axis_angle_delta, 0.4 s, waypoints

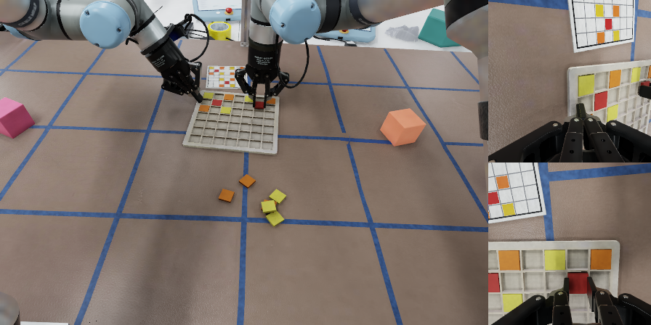R 658 -34 22, 0 0 -100, -8 -100 0, 25. L 670 129 20, -4 -54 -84, -7 -83 55, 0. Camera 14 7 500, 67 -1 -75, 3 -100 3

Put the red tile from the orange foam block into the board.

right position: 0.0 0.0 -0.2; gripper: 3.8
left position: -0.1 0.1 -0.2; rotation: 0.41 0.91 -0.01 0.3; gripper: 0.0
